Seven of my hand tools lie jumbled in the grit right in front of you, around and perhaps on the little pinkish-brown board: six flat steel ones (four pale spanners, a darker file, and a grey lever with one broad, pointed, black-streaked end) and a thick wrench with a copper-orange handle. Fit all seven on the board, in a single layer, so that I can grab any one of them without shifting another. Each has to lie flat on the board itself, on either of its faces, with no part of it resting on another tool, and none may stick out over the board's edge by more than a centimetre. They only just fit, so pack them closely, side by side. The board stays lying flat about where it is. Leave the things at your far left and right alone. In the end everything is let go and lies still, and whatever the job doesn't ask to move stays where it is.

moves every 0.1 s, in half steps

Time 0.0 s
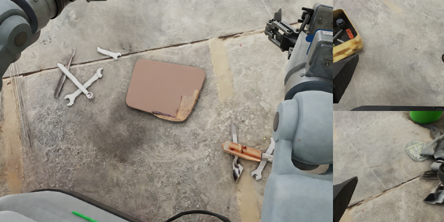C576 R546656328520557580597500476102e516613177 L443662365538558572587503452102e371615232

L498506494496492502460
L496514491493484503460
L494526481484468504460e555514486
L487538473477454507460e538510514
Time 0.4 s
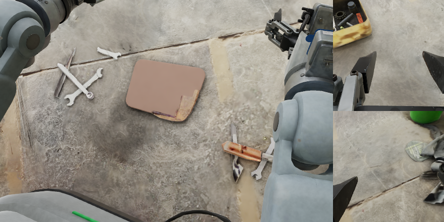C576 R546656328520557580597500476102e516613177 L440667362522566572595502470054e379617230

L499542466472450505467
L496544465470448506480
L498546464470448502493e600512517
L498550464470446495500
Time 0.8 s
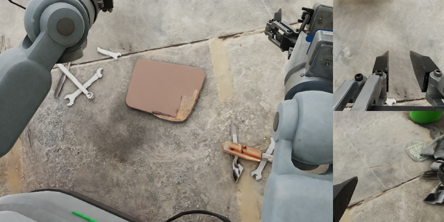C576 R546656328520557580597500476102e516613177 L438676354493581559600502509028e392619236

L486552467469444493500
L484552468470442491500e532498560
L483550470472444490500e514496564
L485550469473446487500
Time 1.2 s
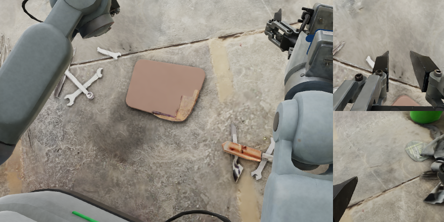C576 R546656328520557580597500476102e516613177 L435687346481592533587500549028e402619244

L482550468474444485500
L485552465476442480500e506496534
L484550466478444479500e497498523
L476548469480444478500
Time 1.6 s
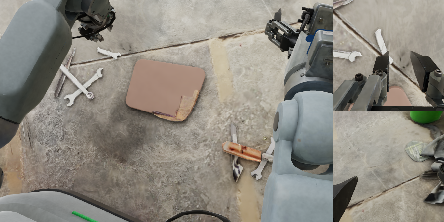C576 R546656328520557580597500476102e516613177 L433697338487599510559500581028e404618250

L482540473484450478500
L488536472490458480500e479502496
L494528481494472485500e465502499
L486522488496484495500
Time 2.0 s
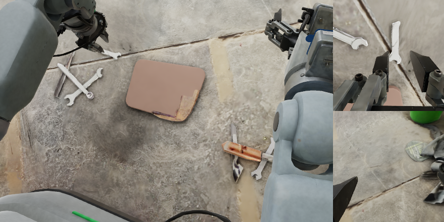C576 R546656328520557580597500476102e516613177 L431704334498600501536500593028e401618249

L498510494499492498500
L501504497e488500503
Le489500505
hold
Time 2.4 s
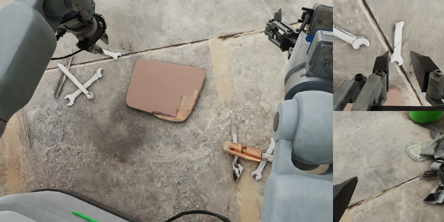C576 R546656328520557580597500476102e516613177 L431705333499600500534500594028e400618249

hold
hold
L500506500
L500512500
L499510498e466498516
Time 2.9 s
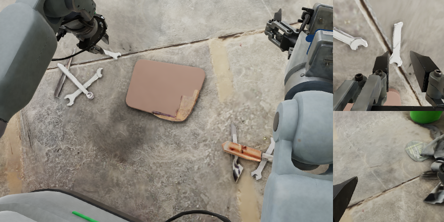C576 R546656328520557580597500476102e516613177 L431706333499600501533500594028e399618250

L499510498e456496520
L493512503
L499510498
L499510498e470494517
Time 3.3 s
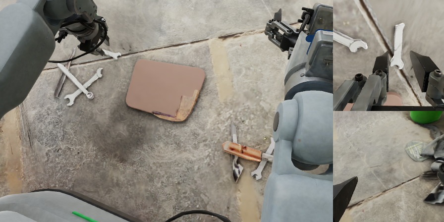C576 R546656328520557580597500476102e516613177 L431708333499600501533500594028e394618252

L500514500e460492523
L492510501
L499510498
L500512500e475492519
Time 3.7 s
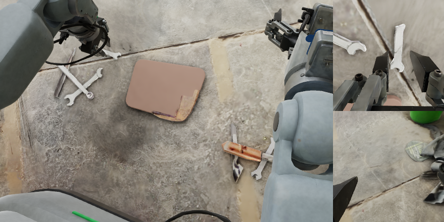C576 R546656328520557580597500476102e516613177 L431710333499600501533500594028e389617255

L499510498e467490525
L493506503
L500504500
L500504500
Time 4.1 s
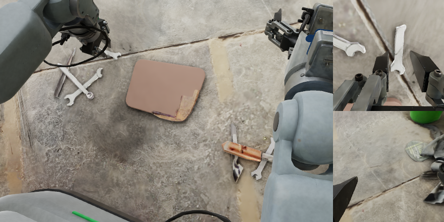C576 R546656328520557580597500476102e516613177 L430711333499600501534500594028e385616257

L500504500e474490522
L500504500e470488526
L493504503
L499504498
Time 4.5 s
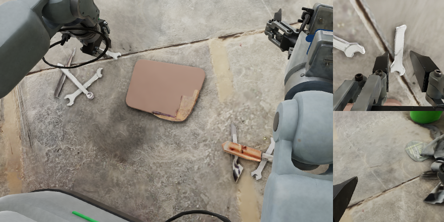C576 R546656328520557580597500476102e516613177 L430712333499600501534500594028e382614260

L500504500
L500504500e484492518
L500504500e480490519
L494504502
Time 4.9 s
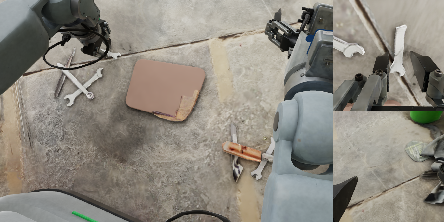C576 R546656328520557580597500476102e516613177 L430712333499600501534500594028e379613263

L497506499
L499506498
L500500500
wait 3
L500500500500500500473
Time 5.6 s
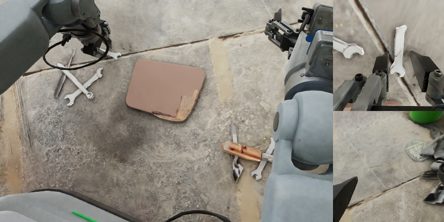C576 R546656328520557580597500476102e516613177 L430713333499600501534500594022e379613263

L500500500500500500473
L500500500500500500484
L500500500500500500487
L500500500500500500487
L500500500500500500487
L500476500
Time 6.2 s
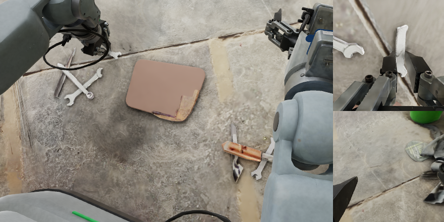C576 R546656328520557580597500476102e516613177 L430712333499600500534500594014e379613263

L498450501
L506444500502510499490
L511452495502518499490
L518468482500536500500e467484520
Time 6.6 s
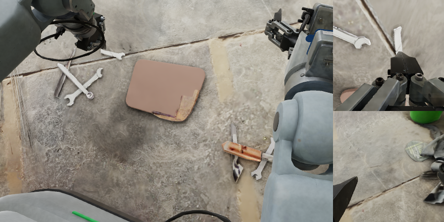C576 R546656328520557580597500476102e516613177 L431702332499600500543500590000e375612264

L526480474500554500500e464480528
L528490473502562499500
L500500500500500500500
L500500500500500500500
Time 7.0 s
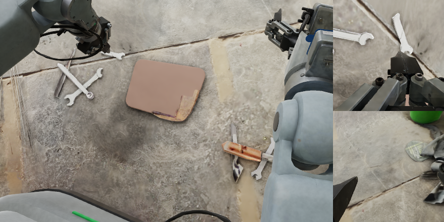C576 R546656328520557580597500476102e516613177 L434701329499600501561500579000e371609267

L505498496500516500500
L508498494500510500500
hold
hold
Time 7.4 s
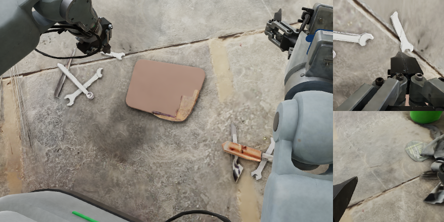C576 R546656328520557580597500476102e516613177 L435701329499600501566500575000e371609267

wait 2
L500496500500492500527
L499492503500484500527
L500494511501468497521
L500498515501456497506e503500503
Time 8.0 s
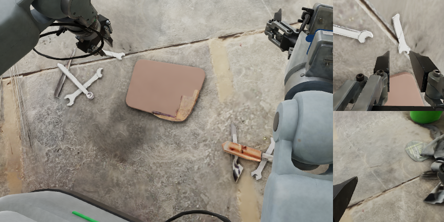C576 R546656328520557580597500476102e516613177 L434700330499600501552500586026e372610267

L496514512500456500500e507500506
L492526516501462502500
L497526508499472498500
L498520505499482498500
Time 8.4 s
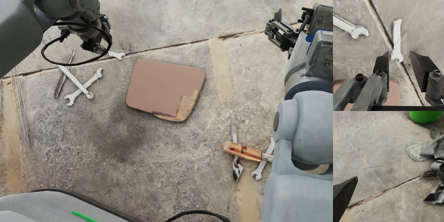C576 R546656328520557580597500476102e516613177 L434704332499600501530499595027e374610267

L498512501500492500500
L502506499
Le497496508
Le497496508
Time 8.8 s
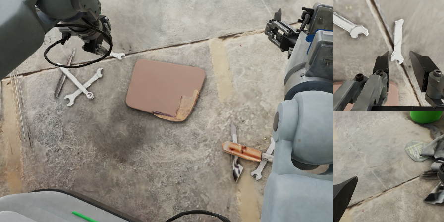C576 R546656328520557580597500476102e516613177 L434705332499600501528500596027e374610267

hold
hold
hold
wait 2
L500506500
